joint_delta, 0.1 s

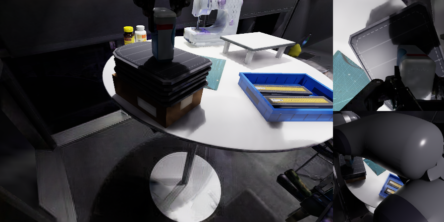R joints 17 25 13 -88 -3 112 44, 599 319 203, 0 0 -100, 23 97 0, 40. Camera 289 508 273, 64 -44 -63, -54 -84 4

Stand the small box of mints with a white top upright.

R500498499500502496498460
